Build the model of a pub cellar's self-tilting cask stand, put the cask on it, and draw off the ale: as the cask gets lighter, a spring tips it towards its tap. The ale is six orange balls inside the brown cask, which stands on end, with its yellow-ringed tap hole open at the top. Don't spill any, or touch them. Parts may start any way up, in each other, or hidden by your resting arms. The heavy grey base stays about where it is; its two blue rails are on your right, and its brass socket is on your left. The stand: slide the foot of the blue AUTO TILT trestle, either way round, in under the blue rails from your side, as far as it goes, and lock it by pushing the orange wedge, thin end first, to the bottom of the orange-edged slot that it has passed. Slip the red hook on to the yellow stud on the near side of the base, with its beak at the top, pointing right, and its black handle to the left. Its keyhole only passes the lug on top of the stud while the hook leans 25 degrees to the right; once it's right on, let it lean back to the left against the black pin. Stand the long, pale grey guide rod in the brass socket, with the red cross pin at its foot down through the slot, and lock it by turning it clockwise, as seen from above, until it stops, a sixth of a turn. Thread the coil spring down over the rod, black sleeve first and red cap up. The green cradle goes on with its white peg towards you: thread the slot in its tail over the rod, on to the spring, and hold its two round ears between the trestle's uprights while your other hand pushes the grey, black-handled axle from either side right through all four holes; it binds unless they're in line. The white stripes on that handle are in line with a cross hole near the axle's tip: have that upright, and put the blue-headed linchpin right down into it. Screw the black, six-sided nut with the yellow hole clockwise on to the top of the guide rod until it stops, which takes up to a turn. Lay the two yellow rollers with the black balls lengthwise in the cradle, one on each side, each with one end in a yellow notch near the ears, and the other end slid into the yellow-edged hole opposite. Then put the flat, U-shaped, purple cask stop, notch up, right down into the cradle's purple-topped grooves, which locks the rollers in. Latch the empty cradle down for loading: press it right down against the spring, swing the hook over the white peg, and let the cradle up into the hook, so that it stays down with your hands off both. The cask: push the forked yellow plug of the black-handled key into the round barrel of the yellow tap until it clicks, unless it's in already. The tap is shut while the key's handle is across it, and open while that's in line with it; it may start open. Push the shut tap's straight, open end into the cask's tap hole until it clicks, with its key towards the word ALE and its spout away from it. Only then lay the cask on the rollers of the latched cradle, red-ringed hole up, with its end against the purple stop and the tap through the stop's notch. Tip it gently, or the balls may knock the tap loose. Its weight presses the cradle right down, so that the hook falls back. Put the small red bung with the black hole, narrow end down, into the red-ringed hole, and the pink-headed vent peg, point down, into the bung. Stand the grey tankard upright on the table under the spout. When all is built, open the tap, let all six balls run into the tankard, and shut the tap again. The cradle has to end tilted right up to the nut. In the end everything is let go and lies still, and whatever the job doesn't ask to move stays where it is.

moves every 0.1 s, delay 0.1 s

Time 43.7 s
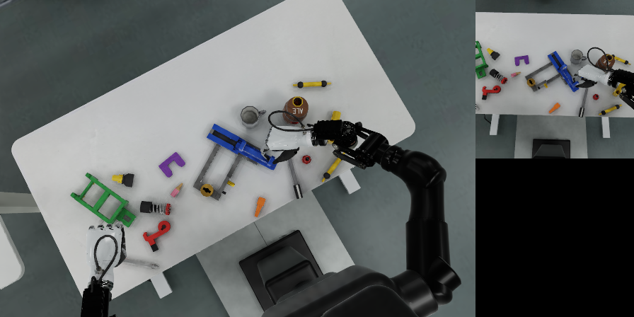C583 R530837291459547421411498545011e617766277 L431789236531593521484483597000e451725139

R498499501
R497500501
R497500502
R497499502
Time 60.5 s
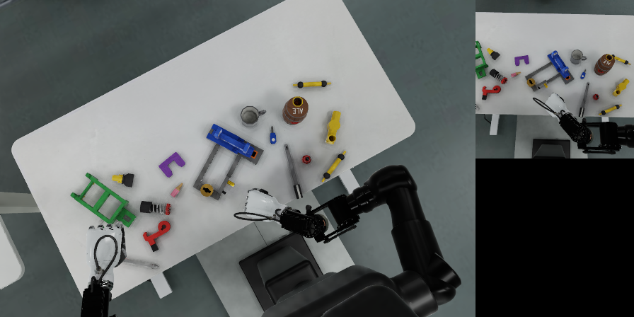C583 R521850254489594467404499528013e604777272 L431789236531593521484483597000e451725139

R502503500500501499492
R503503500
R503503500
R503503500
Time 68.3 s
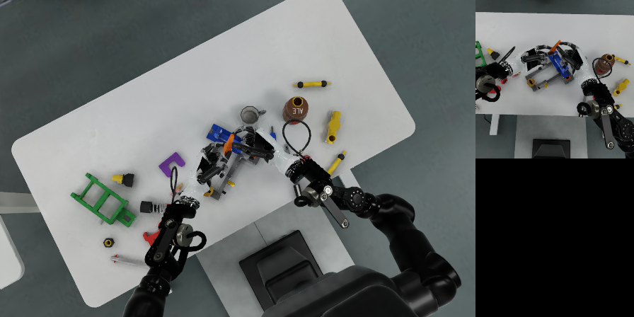C583 R502781299420445524486556582023e609798253 L497787294565462566471568568021e454740193

R526487515
R520491511
R511496505e512493507
R504499502e507495505
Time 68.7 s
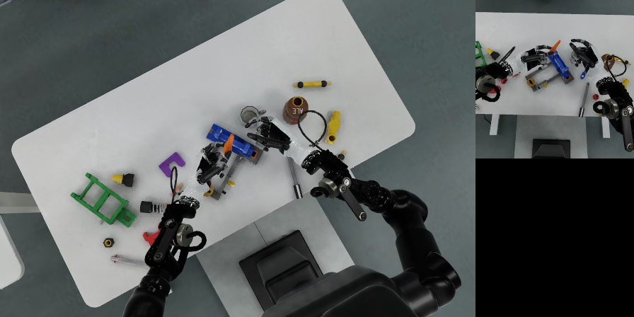C583 R511776304420446524486556582023e616796255 L497787294565462566470568567021e454740193

R501498502
R500497501
R501498501
R501498501
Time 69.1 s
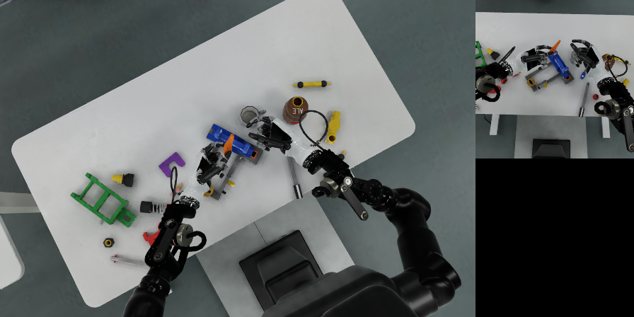C583 R511776304419446524487556582023e618794257 L497787294565462566470568567021e454740193

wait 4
R508501502505497495500 L502503501502504507490
R517503503510495490500 L504507502503508515490
R532506509517491482500 L509512503505513525490
R542509511522487476500 L512516503507517532490
R550510515526487473500e558441517 L513518504508518535490
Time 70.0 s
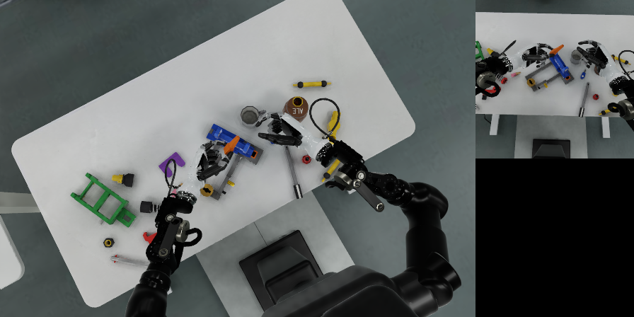C583 R520777305409459504485542589023e629787260 L498791294582480554463554576021e457738197

R551510515527487472500e553434512 L513518504509519536490
R555505520528488472500 L514517504509519536490
R553506518527488472500 L514517504509519536490
R552508516526487472500 L515517504508519537490
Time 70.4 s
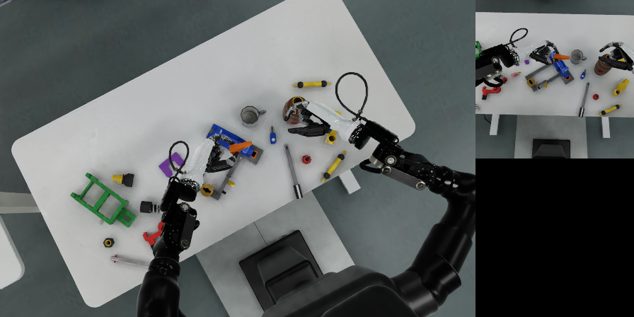C583 R539781309403501474474513596023e647765264 L502799295593524529465523591021e465733204

R551507515526487472500 L514518504508519537490
R551507515526487472500 L515518504508519537490
R549506513525487473500 L514519503508519537490
R549506513525487473500 L515519502508519537490
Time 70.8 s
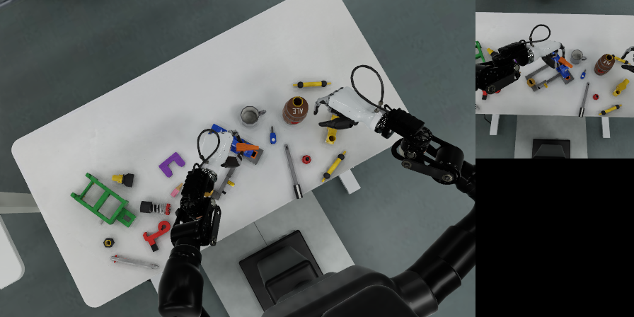C583 R559784314421550465454490588023e656749260 L507807297572569512487497599021e477727212

R549507512525486473500 L515520502508519537490
R544506510522488476500 L516520502508519537490
R540506508519489478500 L516520501508519537490e532505510
R529506505513492484500 L515520501507519537490e507518507
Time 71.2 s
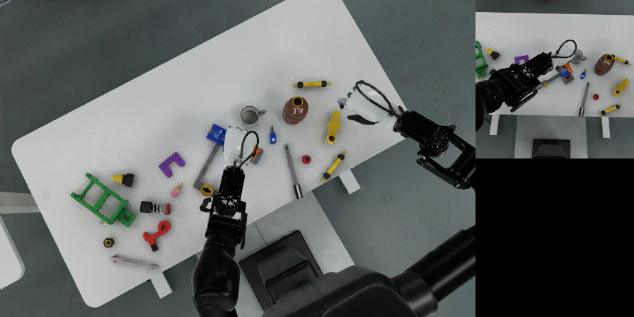C583 R577787319453585477432481571023e660739255 L512815299527596508520486597021e493726218

R520504503509496490500 L515520502507518534490
R510503501504498495500 L513521502507515528490
R504503499 L513523501505511521490
R501502500 L508523499502505510490
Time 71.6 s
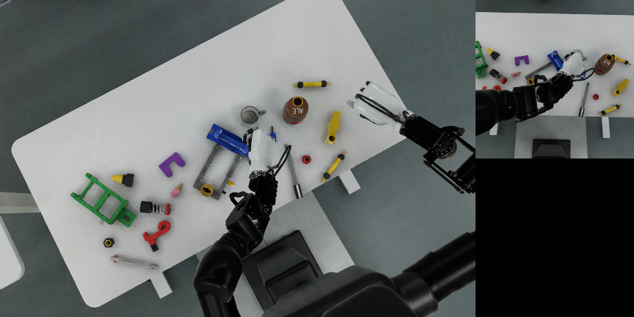C583 R584788320465592485425482564023e661735252 L516823300482597517549494587021e492736220

L504522499
L500512500
L501505499
hold
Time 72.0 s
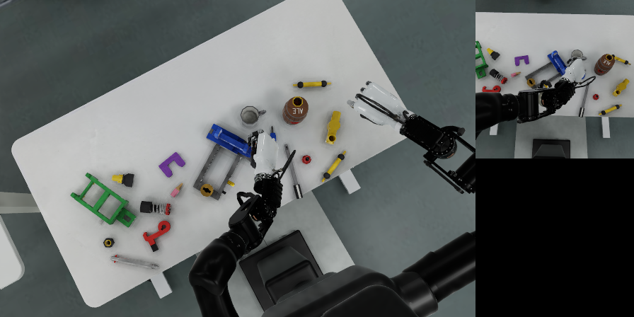C583 R584788321465593485425483564023e661735252 L517830299477596518551496586021e489747220

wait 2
L501501498506500503490
L502503497511500506490
L505508492511500506490
L504509492512500506490
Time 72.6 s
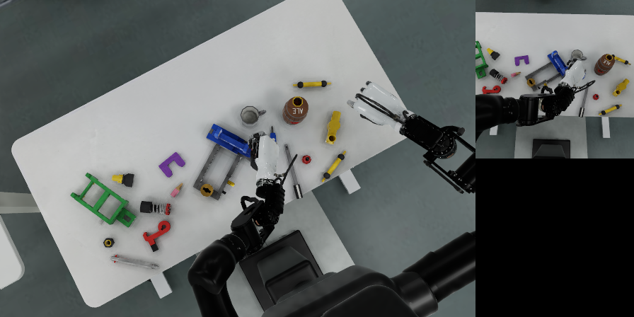C583 R584788321465593484425483564023e661735252 L517830300471591529551489585021e488753219

L503513494508500504490
L497519495502498500490e496533488
L497510499
L499505498
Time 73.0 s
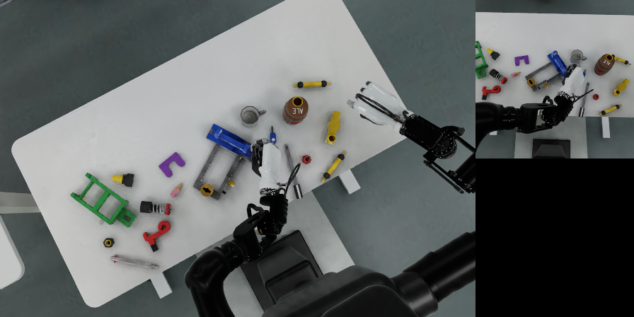C583 R584788321465593484425483564023e661735252 L518834298466586538552484584021e485767215

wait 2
L500501500
L500503500
L500504500
L501504499e498513493
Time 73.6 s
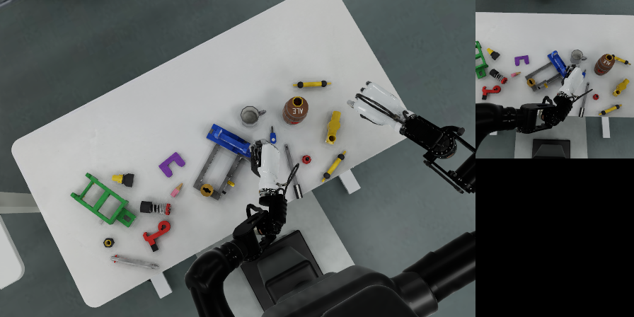C583 R584788321465593484425483564023e661735252 L517835298466586538552484584021e485769214

L502505499e498515492
L498507499
L500500500
L500500500
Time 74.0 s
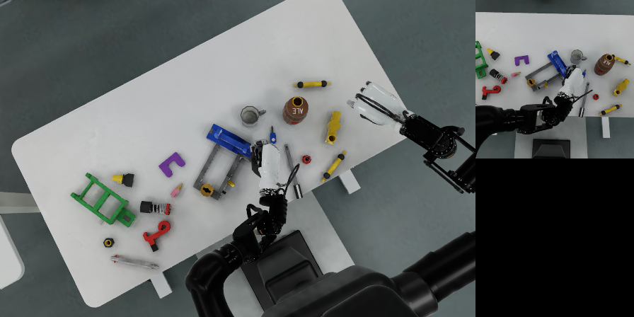C583 R584788321465593484425483564023e661735252 L518836298466586538552483584021e485772212

hold
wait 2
L501502500
L500504499
L500505499
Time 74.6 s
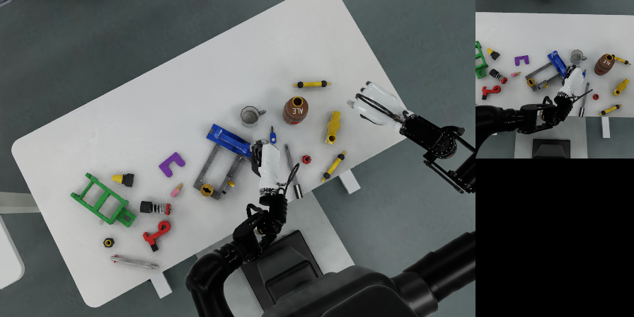C583 R584788321465593484425483564023e661735252 L518836298466586538552483584021e485772212

L500506498
L500500500
L500500500500500500490
hold
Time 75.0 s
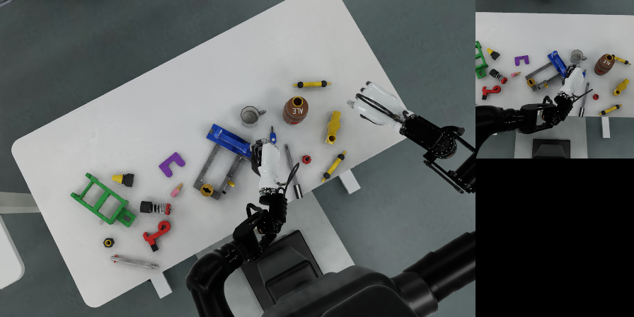C583 R584788321465593484425483564023e661735252 L518836299466586538552483584021e485772212

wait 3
L500502499
L500504499
L500506499
L500500500
